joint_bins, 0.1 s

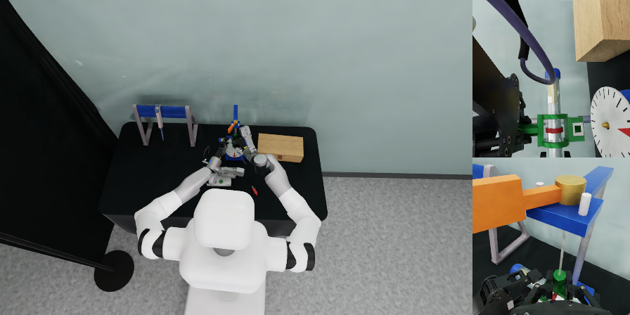R joints 39 22 -48 -84 44 25 -10, 614 15 196, 79 52 -31, 55 -83 0, 16. L joints -33 26 57 -82 44 27 4, 609 61 153, 95 -30 -10, -11 0 -99, 24. Camera -157 -39 1333, 49 3 -87, 8 -100 1

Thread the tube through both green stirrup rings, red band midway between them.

128 128 128 128 128 128 128 18 128 128 128 128 128 128 128 30
